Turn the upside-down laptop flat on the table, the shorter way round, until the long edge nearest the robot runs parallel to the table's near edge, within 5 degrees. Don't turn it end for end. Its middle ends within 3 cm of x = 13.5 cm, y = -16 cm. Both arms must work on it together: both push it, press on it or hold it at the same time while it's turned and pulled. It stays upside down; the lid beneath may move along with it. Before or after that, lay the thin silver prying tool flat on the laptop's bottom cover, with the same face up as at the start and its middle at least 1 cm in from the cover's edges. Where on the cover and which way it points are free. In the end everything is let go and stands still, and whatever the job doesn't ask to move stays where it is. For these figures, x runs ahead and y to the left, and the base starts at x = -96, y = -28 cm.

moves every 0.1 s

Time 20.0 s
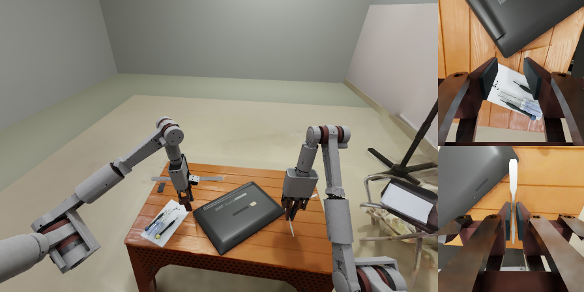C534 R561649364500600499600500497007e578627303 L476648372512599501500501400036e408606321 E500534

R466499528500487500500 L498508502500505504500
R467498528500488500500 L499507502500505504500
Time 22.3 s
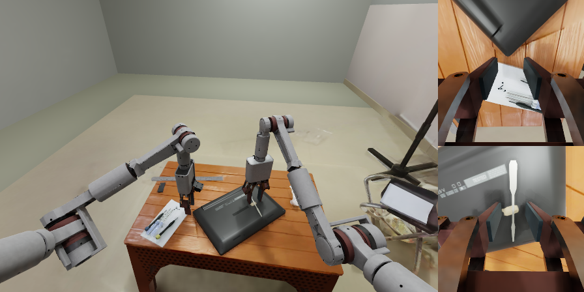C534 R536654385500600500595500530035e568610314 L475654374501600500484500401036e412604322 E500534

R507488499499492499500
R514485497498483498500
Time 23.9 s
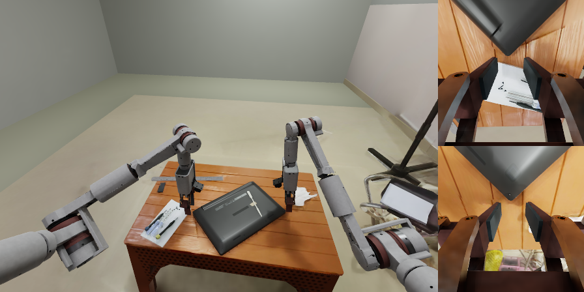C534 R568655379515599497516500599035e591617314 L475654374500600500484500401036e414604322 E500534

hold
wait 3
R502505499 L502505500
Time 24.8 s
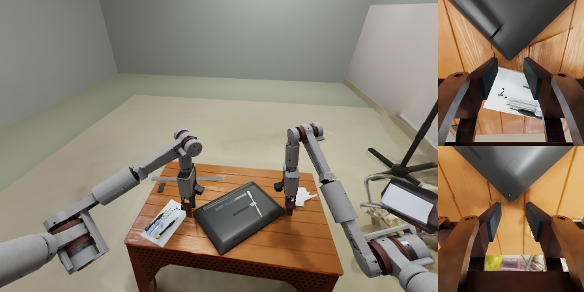C534 R568660379514599498516500599035e592620312 L476659375500600499484499401036e414606321 E500534

R489504502 L507504498
R488501502e484499499 L510502498
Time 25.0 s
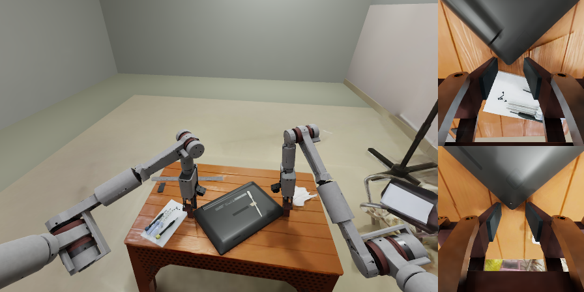C534 R566660379515599498516500599035e590620312 L478660374500600499484499401036e415606321 E500534

R489500502e484499499 L510501498
R494501495500502500500 L509500500500503500500
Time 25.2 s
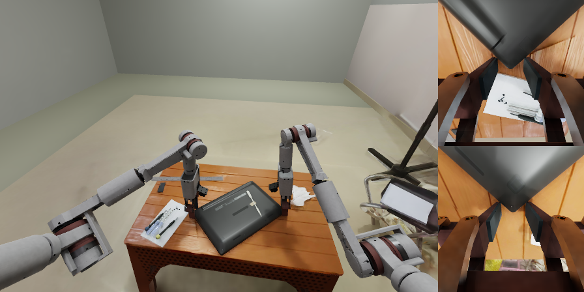C534 R565660379515599498516500599035e587620312 L479660374499600500484500401036e417606321 E500534

R501500490500505500500 L508500502500505500500
R507500479500510500500 L511500505500509500500
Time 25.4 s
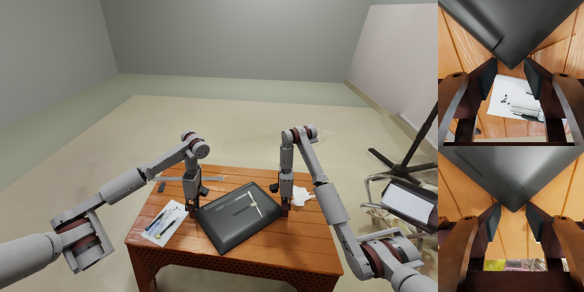C534 R566660376516599497523499597036e588622310 L480660375498600499478499403037e418604321 E500534

R510501469500513500500 L514500508500513500500
R506502466500514501500 L513499510500515500500
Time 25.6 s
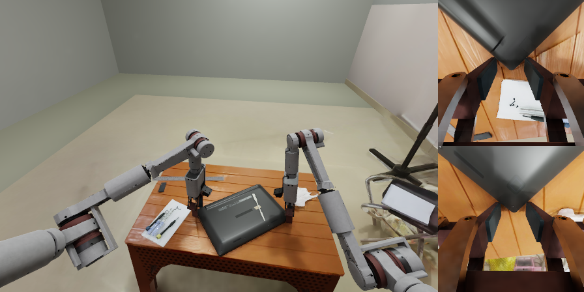C534 R568660369515599496534499594036e589626307 L483660377498600499467499406038e421602322 E500534

R503501465500515501500 L512498511500515499500
R498501465499515501500 L508499511500515500500
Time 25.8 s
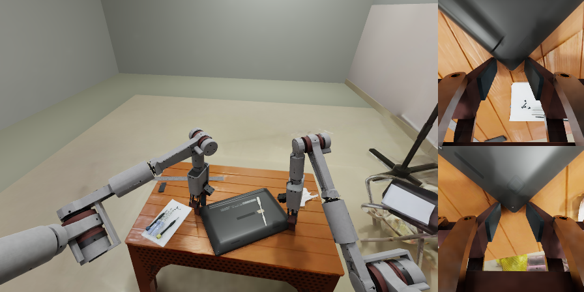C534 R569660362514599493546500589036e589630303 L485661379498600499455499411038e423599323 E500534

R493502465499515500500 L507500511500515500500
R487501467500515500500 L505499511500515500500e510493501
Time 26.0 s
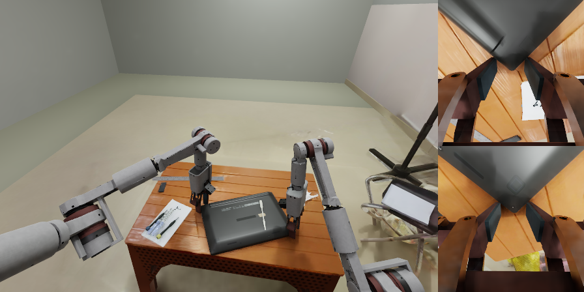C534 R567660354513599491557500582037e586633299 L486661382498600500444498417038e425596324 E500534

R482501467500514501500 L502499510500514500500e509494501
R477501468500514501500 L501500509500515499500
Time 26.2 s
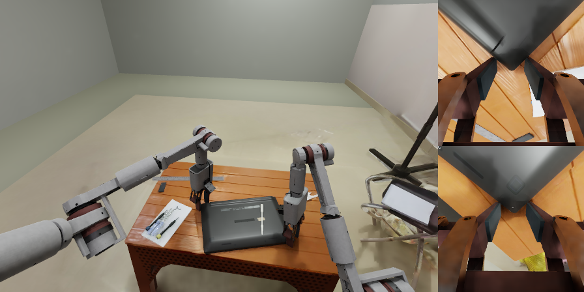C534 R563661347512599490566500575037e583636295 L486661384498600500435499424038e426595324 E500534

R473501469500515500500 L498500510500515500500
R472500474500512500500 L497499509500513500500
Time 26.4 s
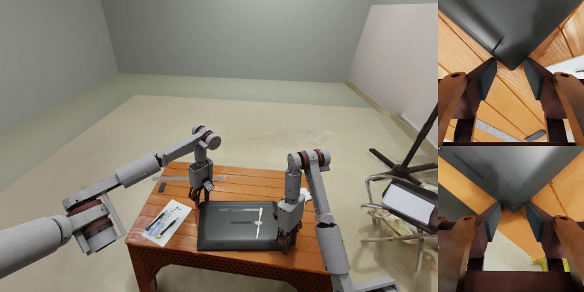C534 R557661340511599488574500567037e577638291 L485661387498600500426499432038e427593325 E500534

R472500478500510501500 L496499507500511500500
R480501486500507501500 L497500504500507500500
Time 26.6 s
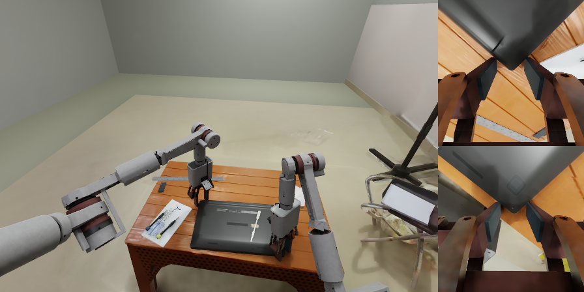C534 R552661336510599487579500561037e573639288 L484660388498600500421499438038e426592326 E500534

R487501492500503501500 L498500502500504499500e502503498
R494500496 Le503504498
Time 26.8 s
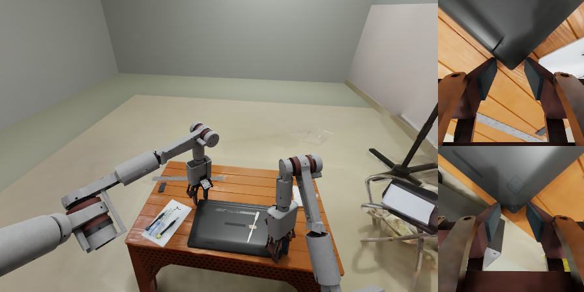C534 R550661335509599487580500559037e571639287 L484660389498600501420499440038e426592325 E500534

R498500499e503500502 L502500499
Re505500503 L502500499
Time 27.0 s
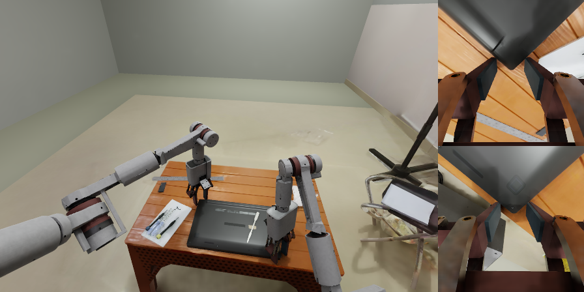C534 R550661335509599487581500559037e572639287 L484660389498600501420499440038e426592325 E500534

L502500499
L502500499
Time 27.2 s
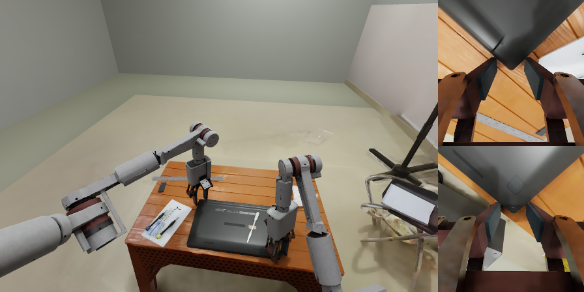C534 R550661335509599487581500559037e572639287 L484660389498600501420499440038e427592325 E500534

L502500499
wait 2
R504499498500499500500 L498499502499498500500
R509498495499497500500 L494498505499496500500
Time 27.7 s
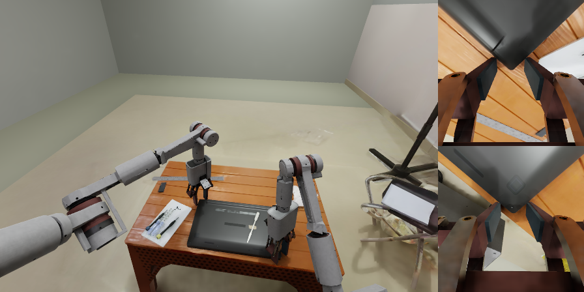C534 R550660334509599488579501561036e573639288 L484660389499600500421499439038e427592326 E500534

R509490493 L494490507
R507483493 L494483508
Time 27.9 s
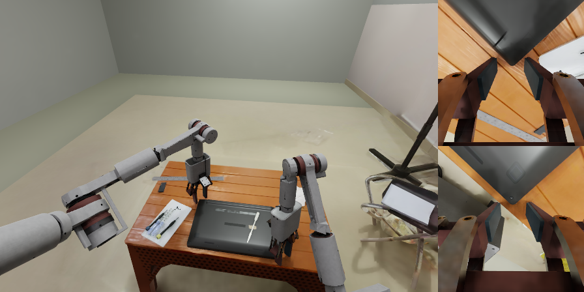C534 R552658332509599487578501562036e574639288 L483658391500600500422499438038e427590326 E500534

R506472491 L493471506
R506463487 L493463502
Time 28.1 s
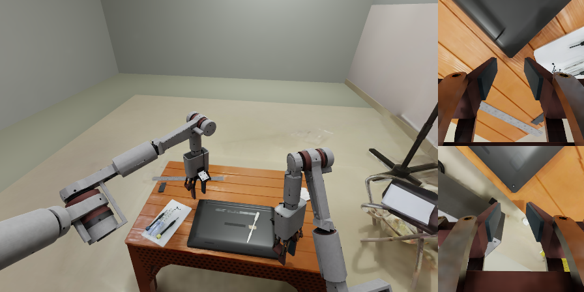C534 R553651329509599487578501562036e574637291 L482651391499600499422499438038e426587327 E500534

R505462479e506489517 L493461496
R505463472e505490515 L491462490
